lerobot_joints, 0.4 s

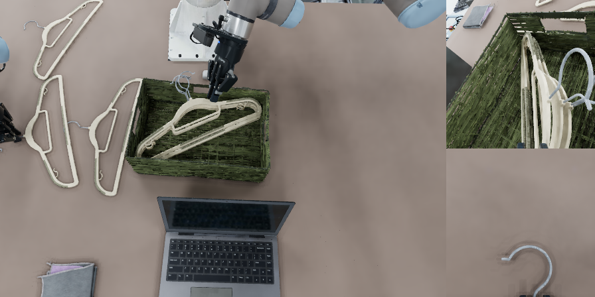R joints 51 -94 92 -56 123 -238, 427 -580 16, 0 0 -100, -96 -29 0, 20. L joints -12 -121 -106 -115 -67 -5, 379 18 146, 56 -32 -76, -82 -37 -44, 19. Camera 855 -11 824, -42 7 -91, 5 100 5
{"right_j1.pos": 50.9, "right_j2.pos": -94.1, "right_j3.pos": 92.0, "right_j4.pos": -55.9, "right_j5.pos": 122.5, "right_j6.pos": -237.9, "right_grip.pos": 23, "left_j1.pos": -12.4, "left_j2.pos": -120.5, "left_j3.pos": -106.0, "left_j4.pos": -114.5, "left_j5.pos": -66.8, "left_j6.pos": -4.7, "left_grip.pos": 22}

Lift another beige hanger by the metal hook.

{"right_j1.pos": 50.7, "right_j2.pos": -93.9, "right_j3.pos": 91.8, "right_j4.pos": -55.8, "right_j5.pos": 122.4, "right_j6.pos": -237.7, "right_grip.pos": 0, "left_j1.pos": -11.6, "left_j2.pos": -119.8, "left_j3.pos": -117.9, "left_j4.pos": -103.2, "left_j5.pos": -66.0, "left_j6.pos": -5.0, "left_grip.pos": 21}
